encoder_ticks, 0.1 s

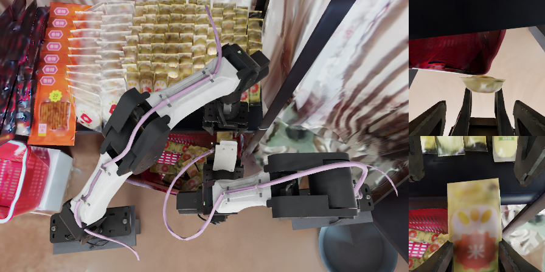R joints 86 117 54 -38 54 100, 156 -49 13, 80 -17 -58, -17 -98 6, 34. L joints -55 137 118 -84 14 -42, 201 -50 65, -33 4 -94, -19 -98 2, 57. Camera -25 25 840, 27 -3 -96, -10 -100 0
3021,3382,2666,1612,2665,3185,34,1419,3604,3389,1091,2209,1565,57

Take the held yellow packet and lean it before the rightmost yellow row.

3021,3381,2668,1618,2665,3185,32,1419,3609,3393,1090,2209,1564,58
